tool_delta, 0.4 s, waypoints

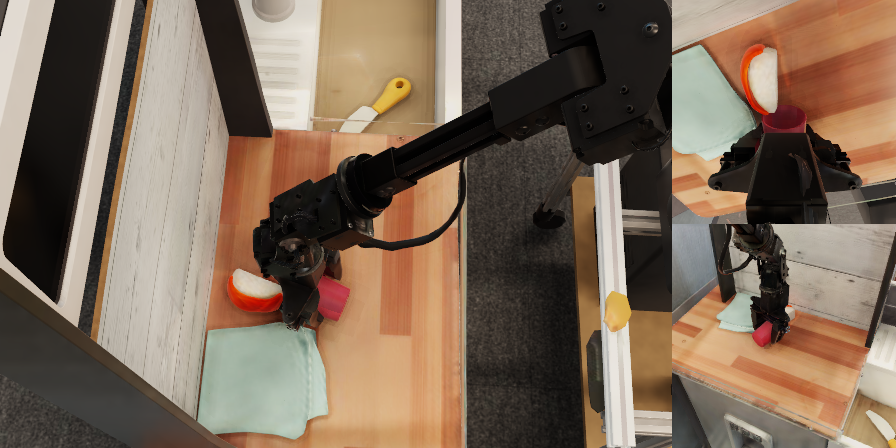R -20 759 238, 9 99 -3, 38 0 93, 39. Camera 782, 0 93 38, 100 0 0

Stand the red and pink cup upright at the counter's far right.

R495499481500500500488
